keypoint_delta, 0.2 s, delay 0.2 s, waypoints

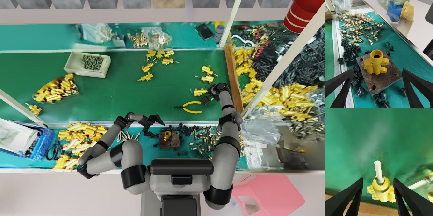R 358 1180 703, 26 95 17, -56 0 83, 51. L -24 1091 420, 82 41 -39, -42 -1 -91, 84. Camera 1196, -1 89 46, 100 1 0

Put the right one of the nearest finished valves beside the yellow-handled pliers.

R498500501497499503502500495 L496497502500505499502501508
